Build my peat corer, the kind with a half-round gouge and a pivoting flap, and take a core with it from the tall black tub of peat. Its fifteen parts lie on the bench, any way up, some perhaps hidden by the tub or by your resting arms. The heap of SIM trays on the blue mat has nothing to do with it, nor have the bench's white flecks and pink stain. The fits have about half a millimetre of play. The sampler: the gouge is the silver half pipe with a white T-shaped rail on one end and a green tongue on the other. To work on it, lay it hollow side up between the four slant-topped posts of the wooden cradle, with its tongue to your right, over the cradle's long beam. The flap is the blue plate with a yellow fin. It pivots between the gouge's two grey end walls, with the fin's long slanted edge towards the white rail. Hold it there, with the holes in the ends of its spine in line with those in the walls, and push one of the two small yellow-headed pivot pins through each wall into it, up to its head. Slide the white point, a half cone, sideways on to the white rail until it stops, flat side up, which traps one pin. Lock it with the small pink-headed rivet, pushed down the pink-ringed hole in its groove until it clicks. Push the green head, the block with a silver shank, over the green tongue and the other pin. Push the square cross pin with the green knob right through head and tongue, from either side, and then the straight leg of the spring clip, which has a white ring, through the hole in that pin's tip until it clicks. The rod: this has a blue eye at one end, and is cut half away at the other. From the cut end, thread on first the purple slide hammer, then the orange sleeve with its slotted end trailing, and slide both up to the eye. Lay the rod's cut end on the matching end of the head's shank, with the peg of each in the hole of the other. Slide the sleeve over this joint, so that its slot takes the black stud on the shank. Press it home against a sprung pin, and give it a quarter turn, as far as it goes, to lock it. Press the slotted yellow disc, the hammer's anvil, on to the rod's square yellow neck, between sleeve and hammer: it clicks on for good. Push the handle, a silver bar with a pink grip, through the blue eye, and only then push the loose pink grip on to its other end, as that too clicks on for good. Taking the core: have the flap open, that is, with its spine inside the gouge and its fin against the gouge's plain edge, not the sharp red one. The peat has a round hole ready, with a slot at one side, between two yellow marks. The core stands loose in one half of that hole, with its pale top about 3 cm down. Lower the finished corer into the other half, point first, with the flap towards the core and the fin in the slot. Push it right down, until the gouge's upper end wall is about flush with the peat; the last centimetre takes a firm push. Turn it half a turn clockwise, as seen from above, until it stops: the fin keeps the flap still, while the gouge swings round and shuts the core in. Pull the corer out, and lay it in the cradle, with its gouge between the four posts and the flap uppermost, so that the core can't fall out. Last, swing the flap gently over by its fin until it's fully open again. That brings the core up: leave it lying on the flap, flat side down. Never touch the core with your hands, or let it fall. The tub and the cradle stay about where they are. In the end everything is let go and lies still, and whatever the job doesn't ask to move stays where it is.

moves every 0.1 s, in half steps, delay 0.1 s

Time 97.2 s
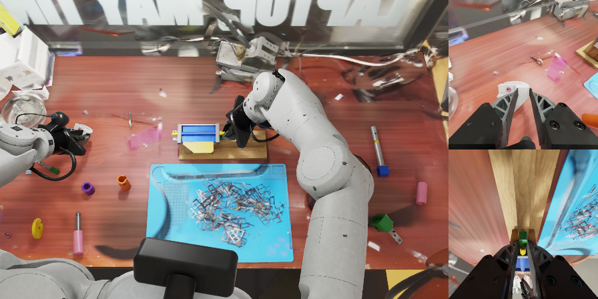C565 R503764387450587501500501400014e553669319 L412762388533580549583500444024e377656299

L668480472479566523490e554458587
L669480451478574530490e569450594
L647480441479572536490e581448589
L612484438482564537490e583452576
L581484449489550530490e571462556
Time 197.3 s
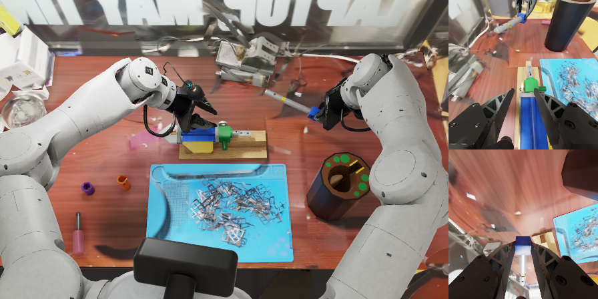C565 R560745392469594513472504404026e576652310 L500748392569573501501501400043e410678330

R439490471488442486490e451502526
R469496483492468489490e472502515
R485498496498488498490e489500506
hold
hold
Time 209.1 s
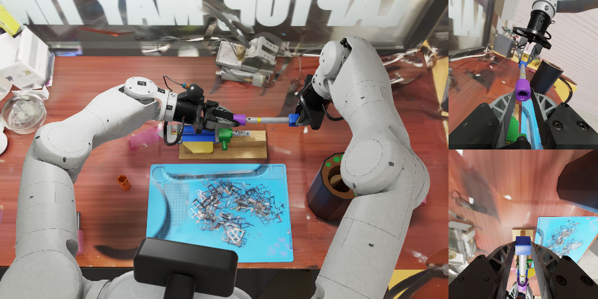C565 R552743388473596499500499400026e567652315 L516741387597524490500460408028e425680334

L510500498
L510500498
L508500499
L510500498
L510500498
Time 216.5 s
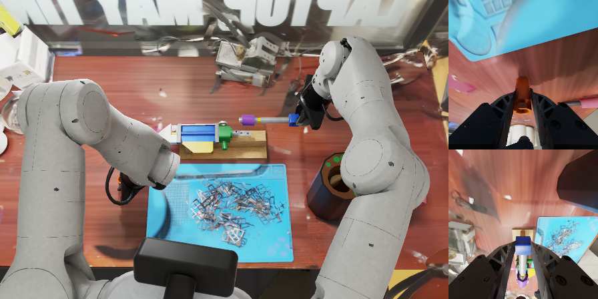C565 R552743388473596499500499400026e567652315 L434775356453587513475501403026e442641337

L500500500500500500475
L500456498
L500410498
L502430510
L502474512e512474488
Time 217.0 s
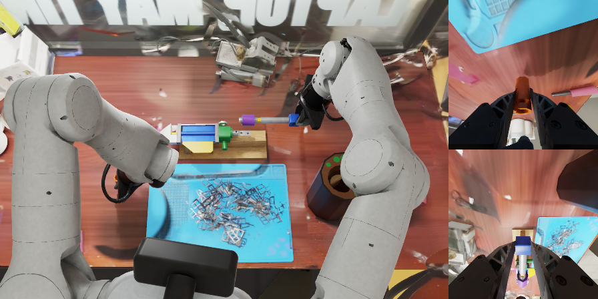C565 R552743388473596499500499400026e567652315 L434764356452587513475501403026e441634334

Le514494498
L498498502
hold
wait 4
L512502502499500494490e496498499
L545506503498498476490e477492495
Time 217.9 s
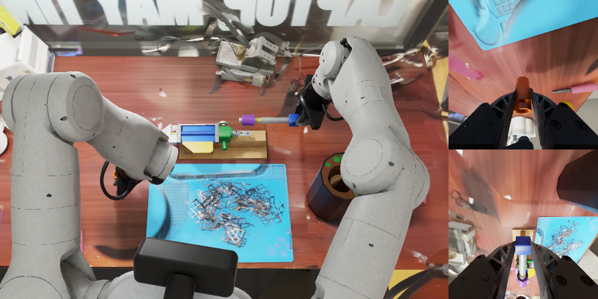C565 R552743388473596499500499400026e567652315 L434764356454588513474501403026e440630333

L590504506497494454490e452484491
L626490515498494438490e431480486
L650466525503494429490e422480482
L655440534505496426490e420484478
L643424536508496432490e427488475
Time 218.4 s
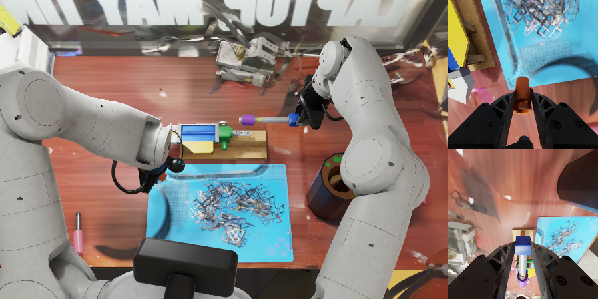C565 R552743388473596499500499400026e567652315 L468759360507599512481513403026e428627330

L610422533507498444490e440492479
L568444520505498465490e461496484
L522474511502498488490e483498493
L506494501
hold
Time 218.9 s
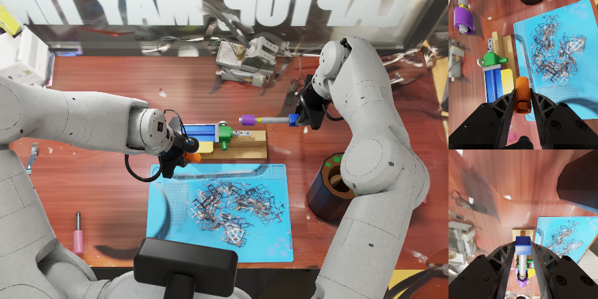C565 R552743388473596499500499400026e567652315 L483748364532593516486521403026e418626327

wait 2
L509500507503502495490e498506502
L525502531512506488490e497516509
L543502558521510479490e497532517
L558502572527512467490e495548521
L564498575532514461490e494560523
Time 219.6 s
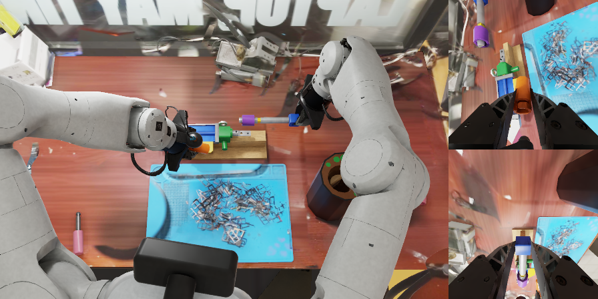C565 R552743388473596499500499400026e567652315 L493747375549583527484538409026e418632329

L561496567534516458490e492568524
L553492554532514457490e491572522
L540492536526512458490e490572516
L527494520518512461490e492568511
L515496508513510468490e493558507
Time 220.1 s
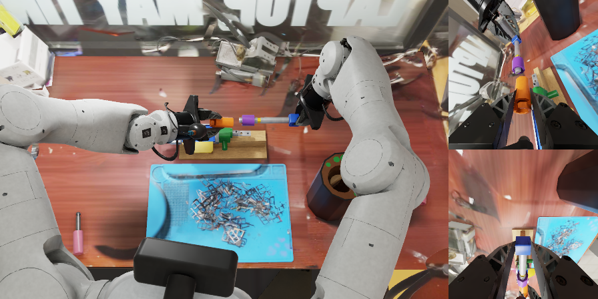C565 R552743388473596499500499400026e567652315 L507742388581547536494566425026e416647333

L504500501508506476490e492546503
L500504498504504485490e494528501
L498504500e498512500
hold
hold
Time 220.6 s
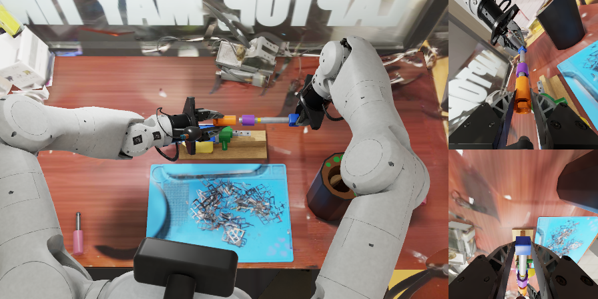C565 R552743388473596499500499400026e567652315 L507741388587536535500570428026e415654334

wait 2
L502500500
L506500499
L508500501
L506500501
L506500499
L506502499500502500490
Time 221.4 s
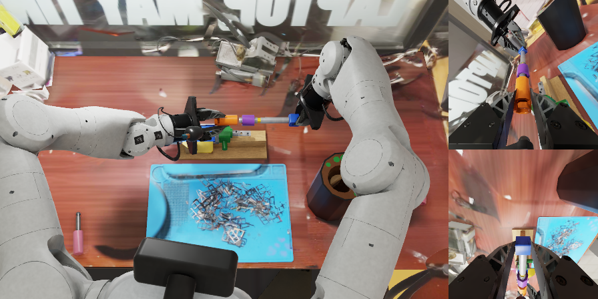C565 R552743388473596499500499400026e567652315 L508741388587536535500570429026e415654335

L508500499
L508502499
L508502499
L508502499
L508500501
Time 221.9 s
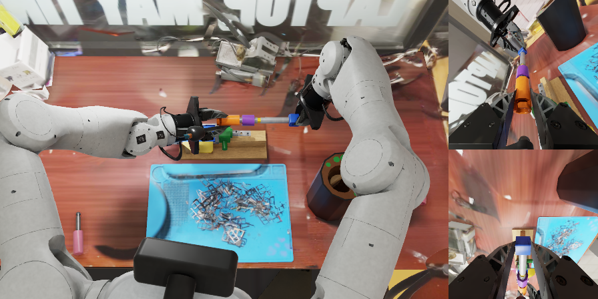C565 R552743388473596499500499400026e567652315 L510741388587535534499570429026e416655335

L508500499
L506502499
L508502499
L508500501
L508500501
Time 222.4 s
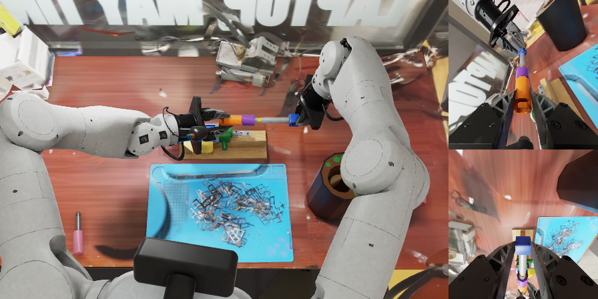C565 R552743388473596499500499400026e567652315 L512741388587535534499570429026e417655335

L508502499
L510502498
L510500500
L510500500
L508500499
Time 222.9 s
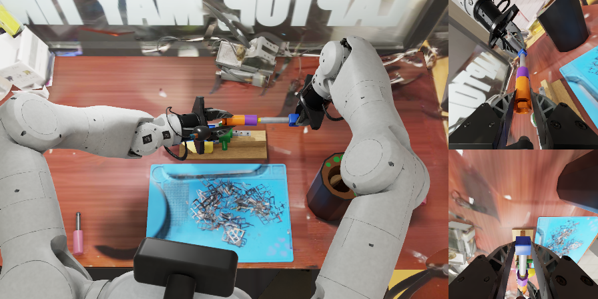C565 R552743388473596499500499400026e567652315 L514741388587535534499570429026e419655336

L508500499
L506500499
L508500499
L508502499
L508502499
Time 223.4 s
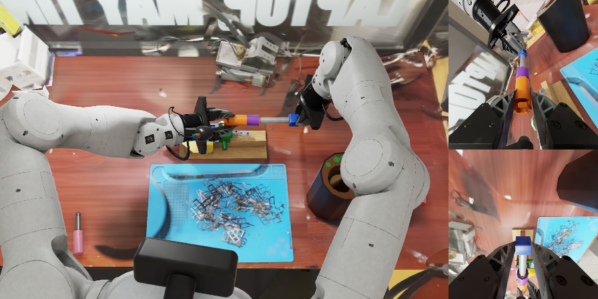C565 R552743388473596499500499400026e567652315 L515741388587535534499570429026e419655336

L508500501
L510500500
L510500498
L508500499
L508500499
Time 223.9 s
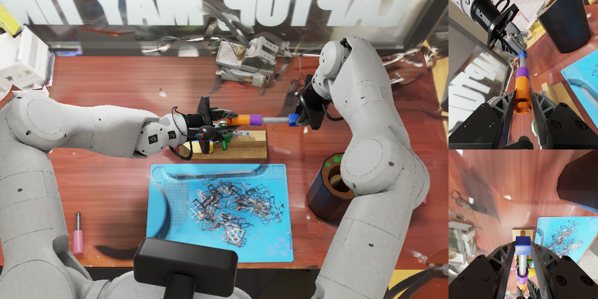C565 R552743388473596499500499400026e567652315 L517741388587535534499570429026e421656336

L510502498
L510502500
L506500499
L506500499
L508500499
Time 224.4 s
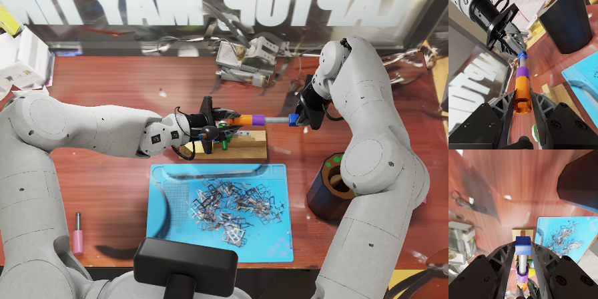C565 R552743388473596499500499400026e567652315 L518741388587535534499570429026e422656337

L510500498
L508502499
L510500498
L506500499
L504500499
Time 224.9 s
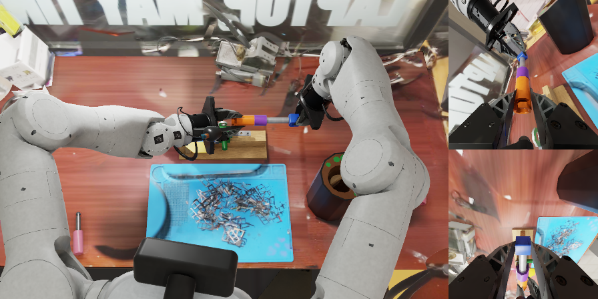C565 R552743388473596499500499400026e567652315 L520741388587535534499570429026e423656337

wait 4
L512500500
L522500501
L526500500
L524500498498500500490
L520500499
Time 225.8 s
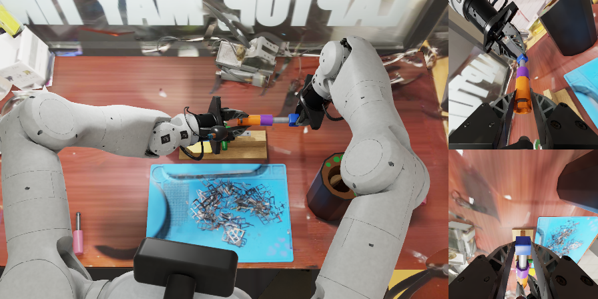C565 R552743388473596499500499400026e567652315 L524741388587536534499570428026e425657338

L518500499
L514500500
L514500500
L514500500
L514500498
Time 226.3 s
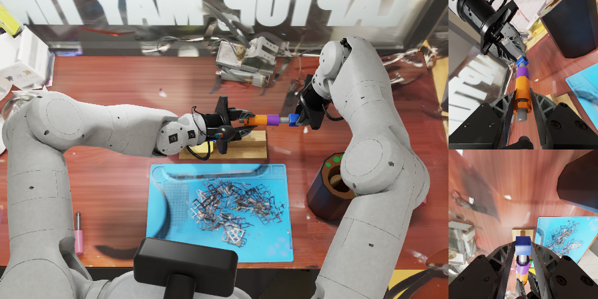C565 R552743388473596499500499400026e567652315 L529741388587536534499569428026e428657338

L512500498
L510500498
L510500500
L510500500
L508500499
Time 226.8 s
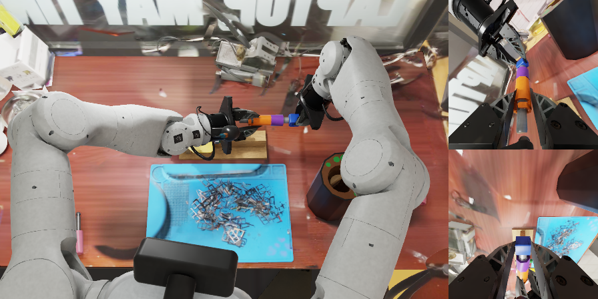C565 R552743388473596499500499400026e567652315 L531741388587536534499569428026e430658338

L506500499498502500490
L508500499
L508500499
L510500498
L510500498
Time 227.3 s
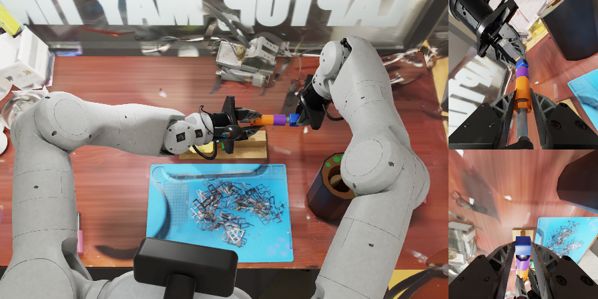C565 R552743388473596499500499400026e567652315 L533742388587536533499569427026e431658339

L510500498
L510500498
L510500498
L510500498
L506500497
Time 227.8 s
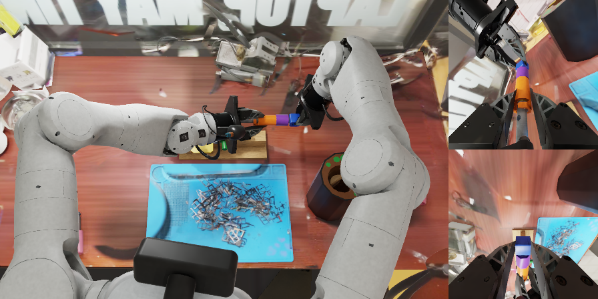C565 R552743388474596499500499400026e567652315 L534742388587536533499569427026e432659339

hold
hold
hold
L500500498500500500517
L500500498500500500517
L500500500500500500514
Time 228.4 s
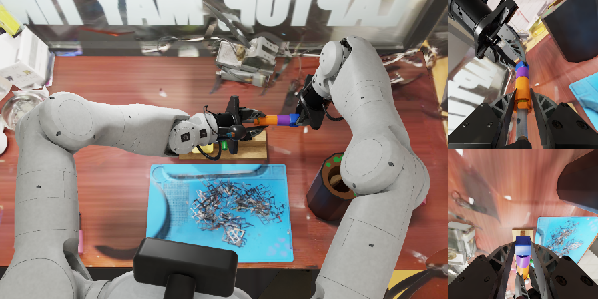C565 R552743387473596499500499400026e567652315 L535742388587536533499568427040e432658339

hold
hold
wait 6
L485494494e490488498
L455482483e471464494
L445478482e466458491
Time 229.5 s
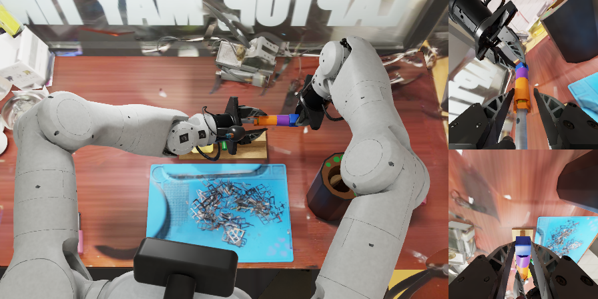C565 R552743387473596499500499400026e567652315 L532740386587536532499568427042e431657338

L467486495e481474495
L490494500
hold
hold
hold
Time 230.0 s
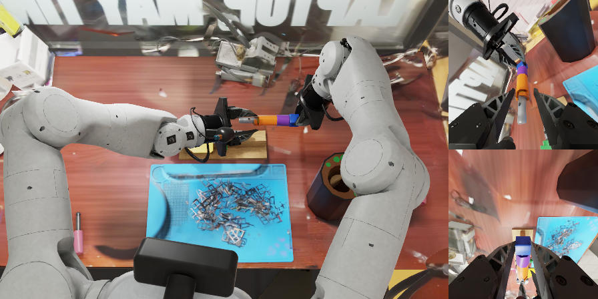C565 R552743388473596499500499400026e567652315 L527738385587536533499569427042e426652337

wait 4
L488490502499498504500e483490497
L466472501498496512500e453470485
L462462504498496512500e447466482
L481470505e470480489
L496488503
hold
